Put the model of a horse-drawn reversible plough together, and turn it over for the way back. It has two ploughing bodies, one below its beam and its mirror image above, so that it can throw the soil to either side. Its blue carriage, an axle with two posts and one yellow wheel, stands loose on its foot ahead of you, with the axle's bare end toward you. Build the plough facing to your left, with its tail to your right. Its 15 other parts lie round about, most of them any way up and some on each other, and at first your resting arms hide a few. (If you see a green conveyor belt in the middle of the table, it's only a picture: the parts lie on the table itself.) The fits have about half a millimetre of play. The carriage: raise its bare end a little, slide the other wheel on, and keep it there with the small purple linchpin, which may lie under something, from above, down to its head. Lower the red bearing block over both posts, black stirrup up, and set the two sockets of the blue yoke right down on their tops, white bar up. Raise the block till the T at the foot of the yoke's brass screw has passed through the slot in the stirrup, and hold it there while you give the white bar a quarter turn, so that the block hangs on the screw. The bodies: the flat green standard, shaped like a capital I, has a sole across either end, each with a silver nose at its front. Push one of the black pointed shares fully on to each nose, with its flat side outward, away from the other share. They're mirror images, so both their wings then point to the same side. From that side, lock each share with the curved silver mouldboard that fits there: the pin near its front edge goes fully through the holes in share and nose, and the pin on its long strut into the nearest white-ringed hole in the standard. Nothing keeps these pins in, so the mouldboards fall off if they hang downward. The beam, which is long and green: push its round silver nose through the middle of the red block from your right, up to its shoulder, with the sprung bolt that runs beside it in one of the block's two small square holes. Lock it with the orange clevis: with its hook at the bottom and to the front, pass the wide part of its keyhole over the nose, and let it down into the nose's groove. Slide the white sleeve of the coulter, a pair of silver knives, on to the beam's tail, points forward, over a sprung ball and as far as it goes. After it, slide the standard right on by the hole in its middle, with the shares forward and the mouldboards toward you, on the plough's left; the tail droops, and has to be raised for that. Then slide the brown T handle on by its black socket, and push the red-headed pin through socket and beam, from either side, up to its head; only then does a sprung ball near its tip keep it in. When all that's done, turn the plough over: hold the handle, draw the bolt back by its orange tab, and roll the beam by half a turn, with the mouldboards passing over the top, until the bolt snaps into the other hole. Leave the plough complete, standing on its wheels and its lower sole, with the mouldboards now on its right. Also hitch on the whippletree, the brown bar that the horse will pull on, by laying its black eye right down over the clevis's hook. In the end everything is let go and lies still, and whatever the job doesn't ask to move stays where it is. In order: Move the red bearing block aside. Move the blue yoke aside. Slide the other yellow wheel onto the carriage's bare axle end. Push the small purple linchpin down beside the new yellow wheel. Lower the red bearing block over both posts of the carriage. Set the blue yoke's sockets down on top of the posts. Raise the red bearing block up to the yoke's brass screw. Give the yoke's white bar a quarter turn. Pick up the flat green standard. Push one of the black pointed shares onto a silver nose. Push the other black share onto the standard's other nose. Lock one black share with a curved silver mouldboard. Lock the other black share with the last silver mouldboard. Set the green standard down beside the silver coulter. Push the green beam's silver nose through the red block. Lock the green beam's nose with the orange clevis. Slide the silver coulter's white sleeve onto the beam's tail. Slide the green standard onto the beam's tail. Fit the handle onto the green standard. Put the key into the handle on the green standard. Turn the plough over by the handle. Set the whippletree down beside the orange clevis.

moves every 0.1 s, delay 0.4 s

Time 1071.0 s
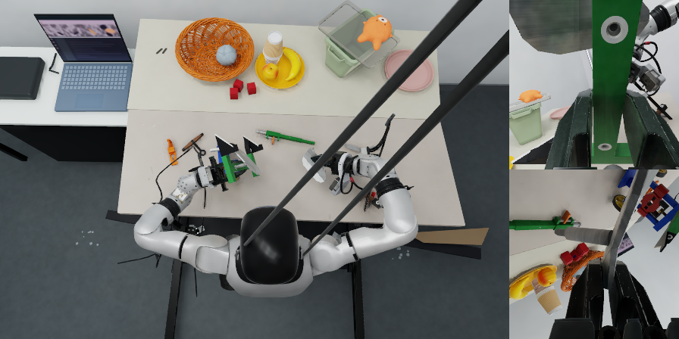C572 R542720331423553535437435458005e583678277 L496704318592464518529526408020e433709275

R468460503477499538496
R467460503478499538496
R469466503476499537496
R471477504475500537496
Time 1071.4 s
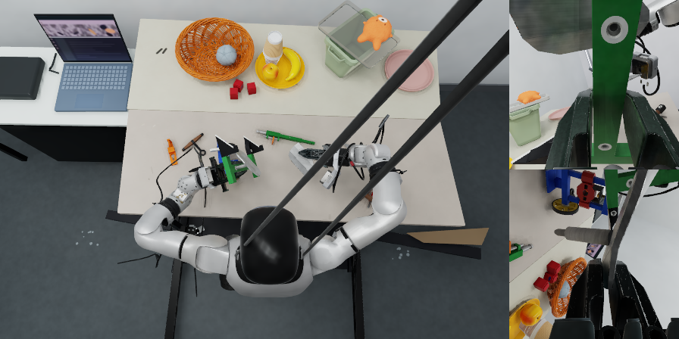C572 R531710331406528521468406485004e578678287 L496704318592464518528526408020e433709275

R472486505475500537496
R474511504478500533496
R476530504482501529496
R477527502490501519496
